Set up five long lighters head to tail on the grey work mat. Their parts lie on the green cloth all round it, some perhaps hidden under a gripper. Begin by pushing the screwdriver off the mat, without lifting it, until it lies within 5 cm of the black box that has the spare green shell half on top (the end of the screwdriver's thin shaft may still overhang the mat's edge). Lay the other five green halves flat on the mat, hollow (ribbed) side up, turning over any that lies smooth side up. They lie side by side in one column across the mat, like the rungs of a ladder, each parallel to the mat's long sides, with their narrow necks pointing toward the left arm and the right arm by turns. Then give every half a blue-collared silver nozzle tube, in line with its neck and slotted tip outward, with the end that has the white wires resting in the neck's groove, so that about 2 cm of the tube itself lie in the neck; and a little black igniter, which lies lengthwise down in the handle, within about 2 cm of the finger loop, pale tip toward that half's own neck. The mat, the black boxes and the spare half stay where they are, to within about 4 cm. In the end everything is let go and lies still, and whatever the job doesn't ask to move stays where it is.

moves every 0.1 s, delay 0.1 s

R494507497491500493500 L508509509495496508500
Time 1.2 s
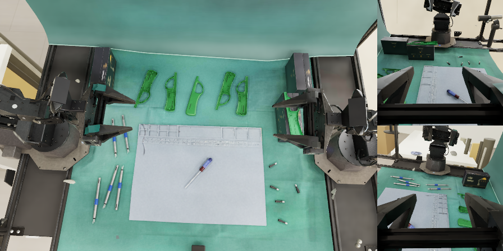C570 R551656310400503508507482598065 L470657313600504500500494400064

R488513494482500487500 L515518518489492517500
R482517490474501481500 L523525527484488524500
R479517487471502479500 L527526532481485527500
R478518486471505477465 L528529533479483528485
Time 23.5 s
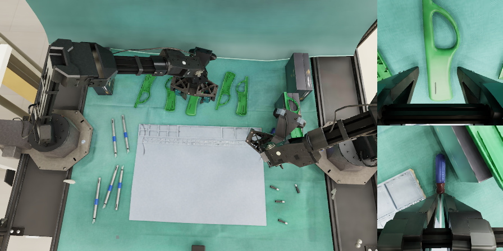C570 R570724315523588542589498454005 L507729356496600501596504474050

R501494500 L500500500500500500469
R499483495 L500501500500500500482
R495473489 L500500500500500500489
R492463489499500502500 L503493500500500499489
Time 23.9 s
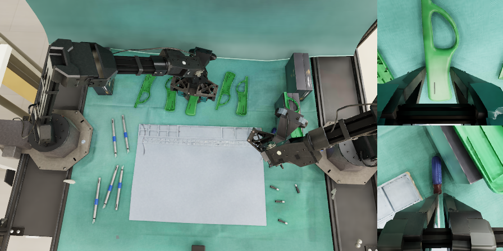C570 R571722314526587542588497452005 L507729356496600501596504474031

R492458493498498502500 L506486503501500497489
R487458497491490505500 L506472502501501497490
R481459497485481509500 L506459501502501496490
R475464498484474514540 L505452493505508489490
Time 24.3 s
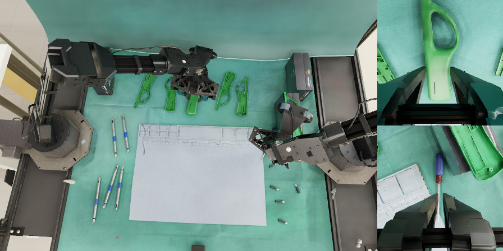C570 R569709312521590539592495462005 L507725356497600501597503474031

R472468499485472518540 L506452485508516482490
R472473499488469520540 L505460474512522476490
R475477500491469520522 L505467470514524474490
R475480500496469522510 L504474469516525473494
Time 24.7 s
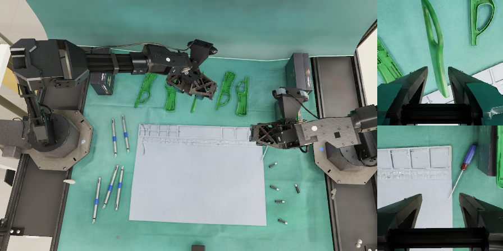C570 R560699312489596526599511500053 L509710351520598508589486456023

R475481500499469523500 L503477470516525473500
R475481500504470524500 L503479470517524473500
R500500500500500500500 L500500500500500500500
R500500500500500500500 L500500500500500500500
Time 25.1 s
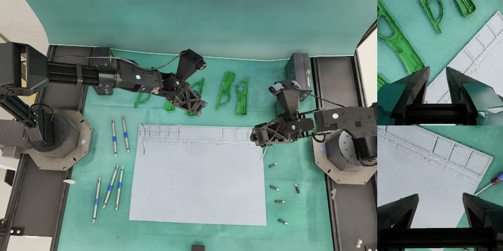C570 R553694312461590517589532533059 L511702340550585514567472432020

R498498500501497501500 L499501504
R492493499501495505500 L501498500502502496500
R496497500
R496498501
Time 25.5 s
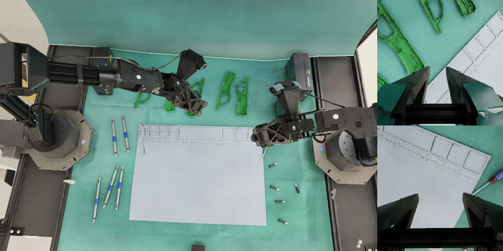C570 R554694312461591517589532534059 L511702341550586514568471432020

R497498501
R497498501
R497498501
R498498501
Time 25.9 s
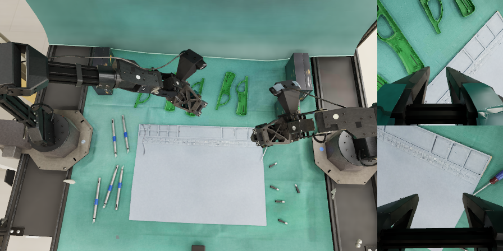C570 R553694312461590517588532534059 L511702341550585514568471432020

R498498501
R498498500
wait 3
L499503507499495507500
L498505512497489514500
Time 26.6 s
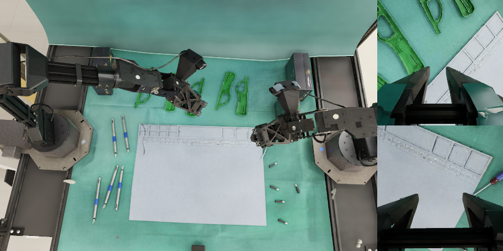C570 R553694312460590517588532535059 L511702341549586514568472432020

L498509518493483520500
L498511522491480524500
L497513525488477524529
L496514526487476523529
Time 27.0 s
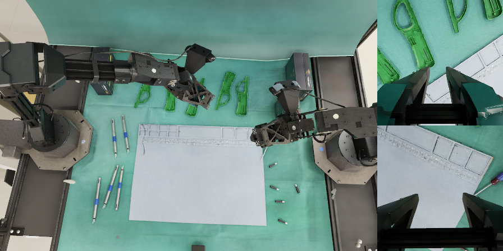C570 R553694312460590517588533535059 L509705346525596514585485449026

L497515522488479519517
L498515517489482515500
L499517512492487510500
L500519508494491506500
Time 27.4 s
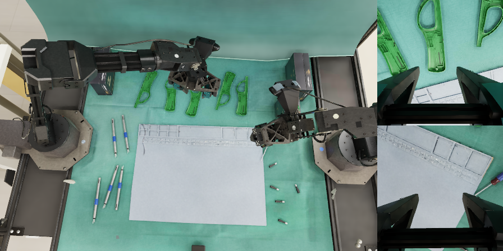C570 R553693312460590517588533535059 L508710353501600504595500470049

L501517505497494503500
L500515504499496502500
L501509503
L500506503
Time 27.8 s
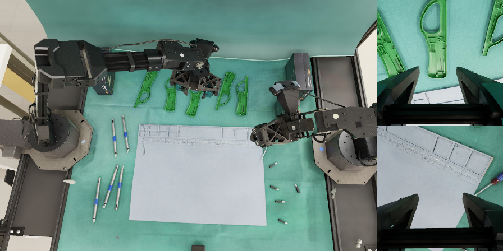C570 R553694312460590517588532535059 L508715354498600501597502475049

L499504502
L499503502
L499504502
L499503502
L499502502
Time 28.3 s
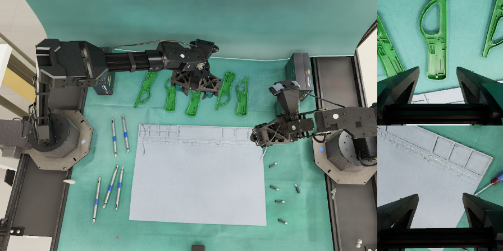C570 R553694312460590517588532535059 L508716354497600500597503476049

L500501503
L500499502
hold
hold
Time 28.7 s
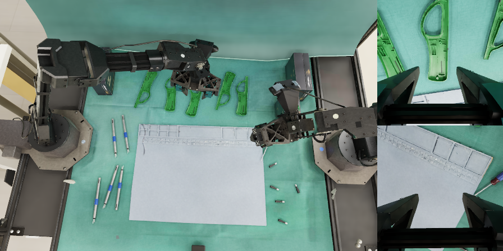C570 R553694312460590517588532535059 L508716354497600500597503477049

hold
R498504513498503496500 L500505500
R497508527497507492500 L500510500
R496514549495513487500 L499519500
R494518561493517484500 L497525500
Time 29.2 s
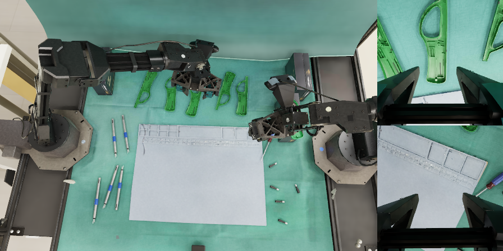C570 R552695318467593517592527530059 L509718355498600501597503477049

R493520569490520482490 L495528499
R493521572488522481490 L496526499
R493522564488520484494 L496521499
R494523557488518487500 L495517499
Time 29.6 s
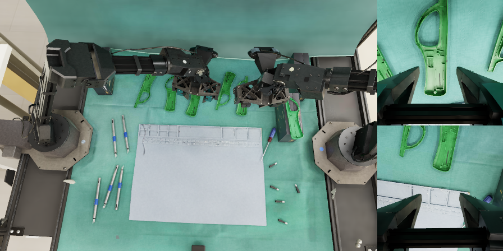C570 R551703342492599510600508504050 L509725355498600501597502477049

R496523538491512491500 L496511499
R497521523494508495500 L496508499
R498517509498503498500 L496505498
R499513501 L495505499
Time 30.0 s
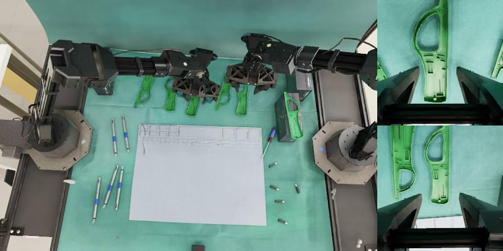C570 R551712356503600500599497489050 L509728355498600501597502477049

R499506499 L496504498
R500502498 L496504498
R501499498 L496503499
R502499498 L496503498
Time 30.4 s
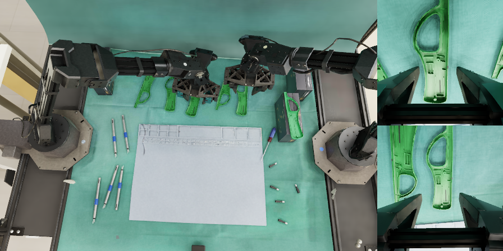C570 R550714356503600500599497489050 L508728355498600501597502477049

R502499497 L497503499
R502499497 L498502499
R502498498
R502499498 L499502499
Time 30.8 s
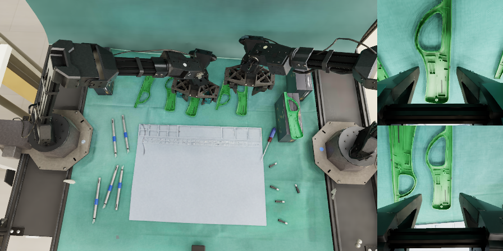C570 R550715356504600500599496489050 L508729355497600501597503477049

R500497500
R500497500
R500498500
hold
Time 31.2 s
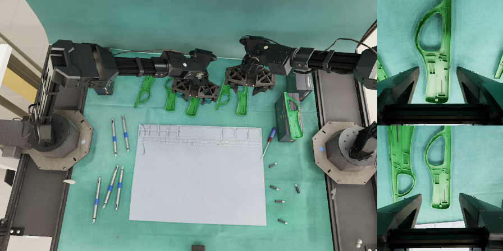C570 R550714356503600500599497489050 L508729355497600501597503477049

hold
L498502500
L498502500
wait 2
L499501499500500501471
L499501500500500501471
L499501499500500500482
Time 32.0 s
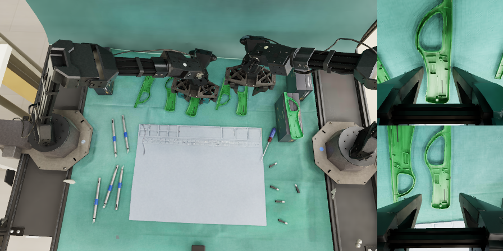C570 R550714356503600500599497489050 L508729355497600501597503477034

L500501499500500500490
L499501500500500500490
L500501499500500500490
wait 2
L502494500500500499490
L506486502501500497490
L503472500501501497490
L500459498501502497490
L492457476500513497490
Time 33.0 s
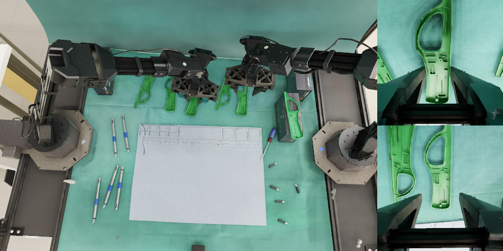C570 R550714356503600500599497489050 L507726355497600501597504477030

L485462455500524498490
L481476432500534499490
L481485420500539499490
L483493416500540499490
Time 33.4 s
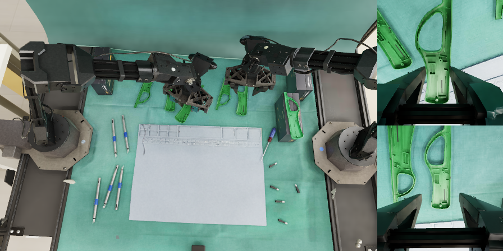C570 R550714356503600500599497489050 L501717340497600501586503450030

L485494417500540498490
L490495417500540499490
L494495418500541499490
L500496418500541499490
